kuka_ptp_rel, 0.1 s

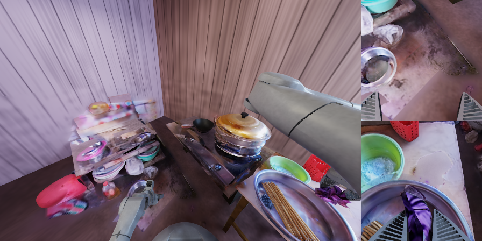R joints 49 15 102 -128 -147 -31 60, 269 -617 192, 15 -32 -94, -90 -44 1, 36. L joints 68 -1 0 -102 1 55 0, 425 225 -185, 48 0 -88, 0 -100 0, 119. Base. Camera 48 26 674, 87 0 -50, 0 -100 -1

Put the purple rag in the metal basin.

R: PTP_REL {A1 0.25, A2 -0.02, A3 0.84, A4 -0.44, A5 -0.28, A6 1.68, A7 0.25}
R: GRIP(16.1)
L: GRIP(119.9)
